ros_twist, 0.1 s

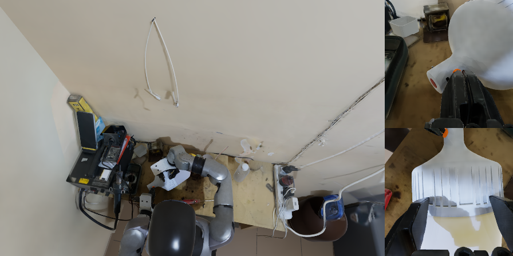R 246 90 131, -16 29 -94, 81 58 4, 60. L 176 148 77, 94 -7 -33, -7 -100 1, 0. Camera -27 -43 1038, 49 3 -87, 8 -100 1

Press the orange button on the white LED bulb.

right_twist: {linear: {x: 0.000, y: 0.000, z: 0.000}, angular: {x: 0.00, y: 0.00, z: 0.00}}
right_gripper: {position: 0.060}
left_twist: {linear: {x: 0.000, y: -0.014, z: 0.005}, angular: {x: -0.05, y: -0.05, z: -0.06}}
left_gripper: {position: 0.000}
